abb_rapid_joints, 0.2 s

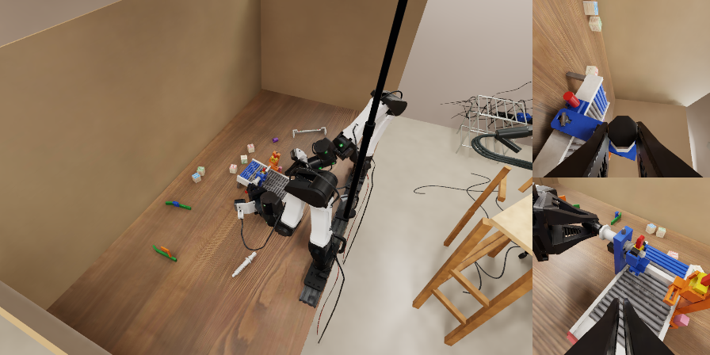R joints 57 69 27 14 26 5, 251 -1 158, 80 42 -44, 52 -84 14, 5. L joints -6 97 14 76 30 -89, 352 129 142, 80 -58 -11, 12 -2 99, 22. Camera -65 832 1046, 31 -62 -72, -90 -44 0
T_ROB_R: MoveAbsJ [56.9,69.5,26.5,13.9,25.9,4.6], vmax, fine, tool0;
T_ROB_R: g_MoveTo 5.2;
T_ROB_L: MoveAbsJ [-6.0,97.3,14.1,75.7,29.7,-89.1], vmax, fine, tool0;
T_ROB_L: g_MoveTo 21.8;

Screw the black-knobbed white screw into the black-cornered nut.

T_ROB_R: g_MoveTo 4.6;
T_ROB_L: MoveAbsJ [-7.4,101.9,13.8,82.3,28.3,-89.6], vmax, fine, tool0;
T_ROB_L: g_MoveTo 0.0;
